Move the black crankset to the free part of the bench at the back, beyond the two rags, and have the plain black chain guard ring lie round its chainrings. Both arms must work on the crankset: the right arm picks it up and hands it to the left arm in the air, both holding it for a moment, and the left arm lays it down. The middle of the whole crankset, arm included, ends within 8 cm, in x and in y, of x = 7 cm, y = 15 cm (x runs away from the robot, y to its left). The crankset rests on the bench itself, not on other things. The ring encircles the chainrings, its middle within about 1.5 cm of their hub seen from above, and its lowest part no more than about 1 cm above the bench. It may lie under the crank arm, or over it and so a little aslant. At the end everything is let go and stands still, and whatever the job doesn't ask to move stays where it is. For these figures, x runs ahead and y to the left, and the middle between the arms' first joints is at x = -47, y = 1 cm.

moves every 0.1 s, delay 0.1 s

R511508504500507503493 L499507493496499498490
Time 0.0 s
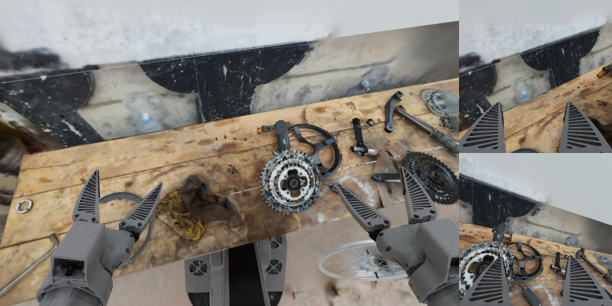C563 R579606287499538593594468514119e557568126 L449607286499538593596528490119e400543144

R523516508500515506493 L499515486493497496490
R529520510500519507488 L500519482491496495483
R530520511500519507492e485520519 L499520481490496495489e513502483
R529520511500519507489e490522521 L498519482491497495484e515503481
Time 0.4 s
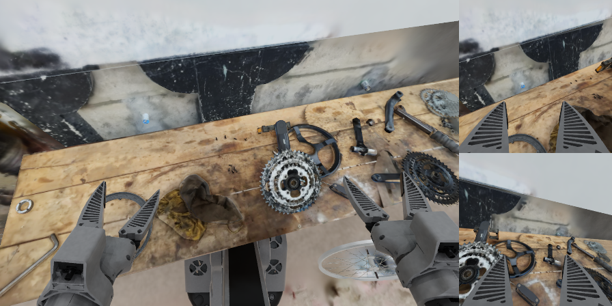C563 R590613290518539591597476491104e551573131 L449614279497548588598520492097e402543141

R527520511501518507493 L497517483491497495490
R527519511501518508489 L498518482491496495484
R527520511500518508493e485524531 L500518482491496495489
R526519512501519508489e490525533 L499518482491496495484
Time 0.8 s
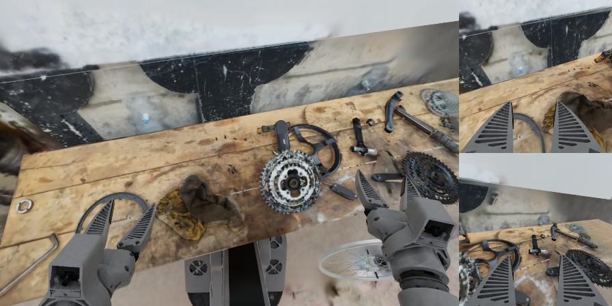C563 R601621294536541583593486466089e544581142 L449622272497559581599512495075e407544135

R525518512501518507492 L498517483491497496490e514508488
R523517512501516507488 L498516484492497496484e514510488
R520515510500514506493e491517533 L499512488493497496489
R517512508500512505500e500516526 L499510490495498497495
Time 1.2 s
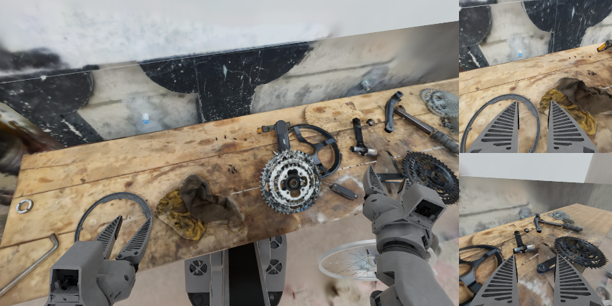C563 R611629298551545573584494446073e539588154 L448628266498568573600505498052e411546132

R510505506500506502500 L499505496498499498500
R508504504501505502493 L500506495497499498490
R509507502500506503493e506509511 L500507494496499498490
R506504503500504502500e513511505 L499504497498499500494e503504498
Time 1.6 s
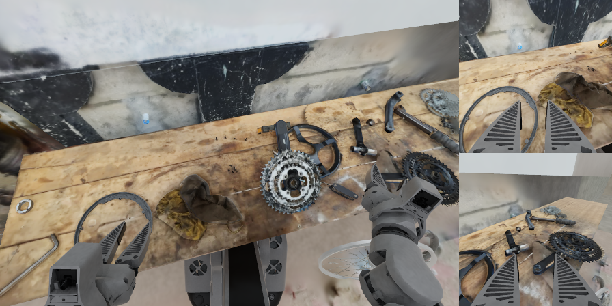C563 R614632299555548569578498438066e539592160 L449630263499571570600502499042e412547131

R506501503500503500500 L499503497499499500500
R507503502500503501500 L499503497499499499500
R506504502500504501500e510508506 L499503496498500499500
R505504502500503501500e515510504 L500504495
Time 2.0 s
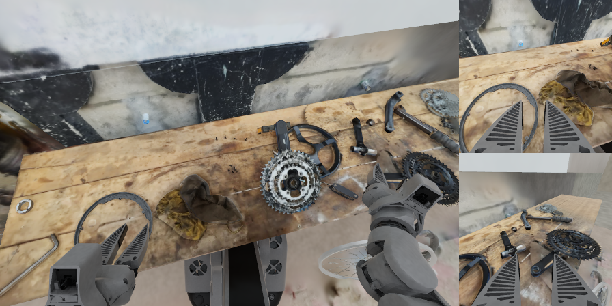C563 R616633300558549566575499434066e542594163 L448631262499572569600502500042e413548131

R505501503500502500500 L500504497498500499500
R506501503501503500500 L500504497e505506498
R505503502500503501500e512507505 L499504497498499500500
R505502501e516508503 L499503498
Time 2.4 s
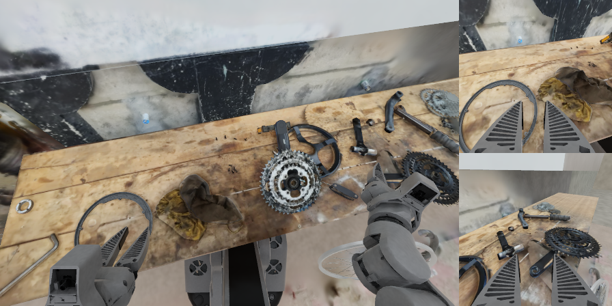C563 R617634301559549564573501432066e545597165 L448633261499574567600501501042e414549130

R504498502
R502500501
hold
hold
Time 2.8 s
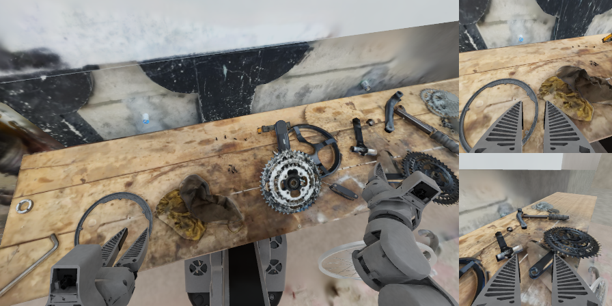C563 R619634301560549564573500432066e548599166 L448633261499574567600501501042e414551131

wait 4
R506512503500503501500 L501509503
R512524507500504501500 L502518507
R511526509500504501500 L497521512501499501494
R509524509500503501500e509508512 L497520513501499501494
R505518507e512506506 L497520513501500501493
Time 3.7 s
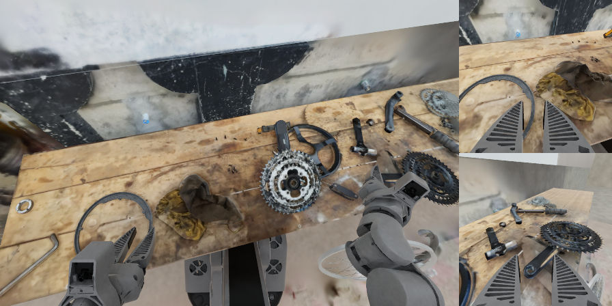C563 R622645303562551560569500428066e548600170 L450641263500575566600500501036e413556134

R504512503 L497519513
R502509498501501500500 L497514510
R502508493501502500500 L497509507
R503505485501504499500 L497507504
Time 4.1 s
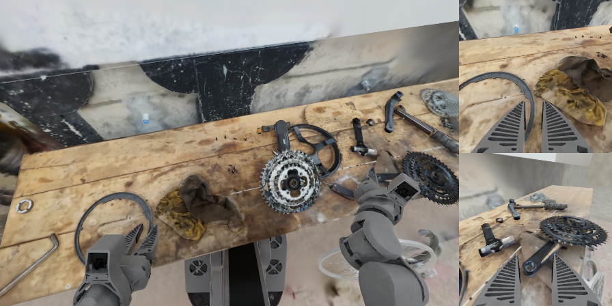C563 R624649303563550559568500427066e550601170 L450647266500575566600500501033e411561138

R503502479501505499500e499495485 L497506503e494498505
R502501476501506499500e499494484 L497505502e494497505
R503500477501506499500 L498506501
R501500486501503499500 L498505500
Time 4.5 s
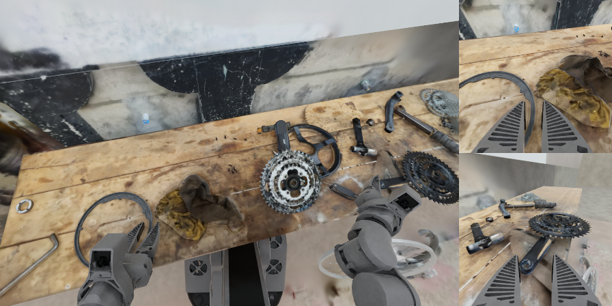C563 R626649295568549554562500422066e549599165 L450650267500575567600500501033e410561140

R501500487501503499500 L497501501
R501500486501504499500 L497500502
R501500486500504499500 L497500502
R500500492 L497500502
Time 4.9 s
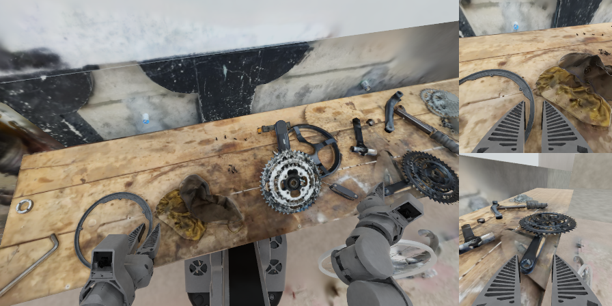C563 R627649290572547551558500419066e548597163 L450650266500575566600500501033e410561140

R500500493501502500500 L497500501
R500500492 L498500501
R500500492500502500500
R500500494 Le495496503
